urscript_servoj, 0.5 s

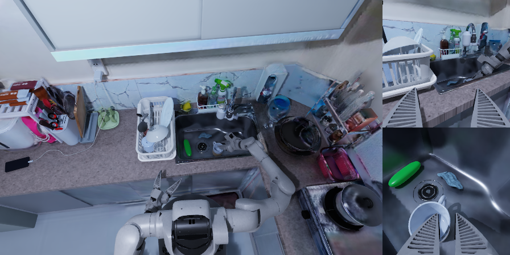R joints -20 -62 -44 -92 41 -39 32, 588 -247 82, 41 43 -80, 71 -70 -2, 33. L joints 138 15 -7 -158 -4 -5 -12, 288 113 305, 88 -40 -26, -42 -91 0, 119. Camera -91 -2 1462, 52 -2 -85, -4 -100 -1
servoj([-0.3571, -1.0843, -0.7613, -1.6013, 0.7183, -0.6803, 0.5542]) # right
rq_move(185) # right
servoj([2.4052, 0.2649, -0.1163, -2.7535, -0.0758, -0.0958, -0.2086]) # left
rq_move(3) # left

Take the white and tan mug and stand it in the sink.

servoj([-0.4285, -1.2606, -0.6423, -1.7991, 0.8750, -0.7513, 0.4994]) # right
rq_move(163) # right
rq_move(2) # left
